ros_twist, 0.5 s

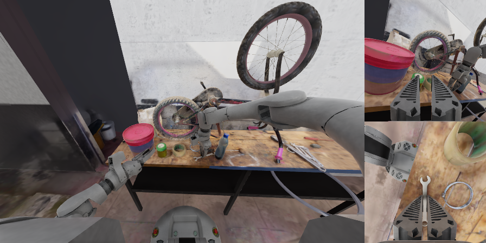R 419 -131 16, 1 -5 -100, 95 31 -1, 12. L 326 216 169, 89 -42 -16, -33 -86 39, 40. Base. Camera -113 25 627, 86 0 -51, 0 -100 0

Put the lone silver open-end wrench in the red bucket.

right_twist: {linear: {x: -0.014, y: 0.045, z: 0.049}, angular: {x: 0.04, y: -0.02, z: 0.03}}
right_gripper: {position: 0.000}
left_twist: {linear: {x: 0.000, y: 0.000, z: 0.000}, angular: {x: 0.00, y: 0.00, z: 0.00}}
left_gripper: {position: 0.040}
cmd_vel: {linear: {x: 0.000, y: 0.000}, angular: {z: 0.000}}
